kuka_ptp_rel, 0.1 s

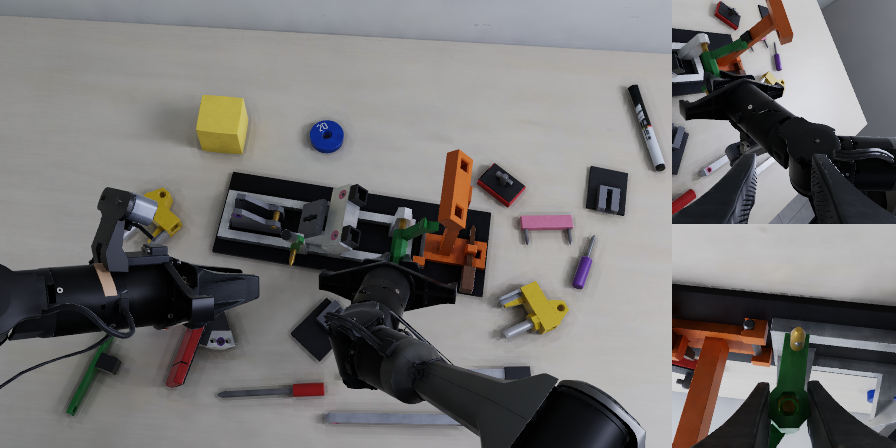R joints 57 114 -62 -65 46 -74, 340 -57 67, 70 -16 -70, 8 99 -15, 20. L joints -7 61 -48 -61 60 26, 218 104 296, 34 -80 -49, -37 -59 72, 31. Camera -1 -14 951, 40 4 -91, 10 -99 0

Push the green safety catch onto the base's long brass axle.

R: PTP_REL {A1 -0.29, A2 0.15, A3 -0.27, A4 -0.03, A5 -0.14, A6 -0.27}
R: GRIP(0.0)
L: GRIP(31.9)
